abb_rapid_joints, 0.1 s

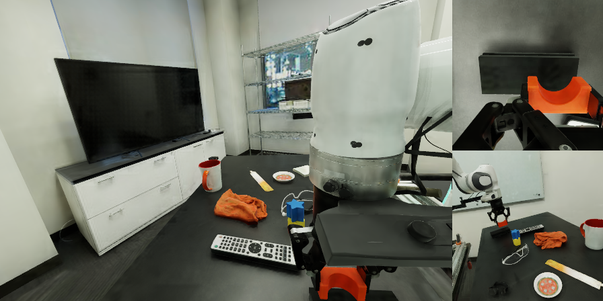R joints -9 3 41 -154 -9 156 122, 347 223 73, 1 -1 -100, 99 13 1, 61. Camera 425 455 360, 28 -92 -28, -96 -25 -12
MoveAbsJ [-9.1,3.3,40.8,-154.2,-8.6,155.7,121.8], vmax, fine, tool0;
g_MoveTo 61.1;

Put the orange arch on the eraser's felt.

MoveAbsJ [-8.5,8.6,38.9,-152.5,-17.7,156.3,129.7], vmax, fine, tool0;
g_MoveTo 20.9;
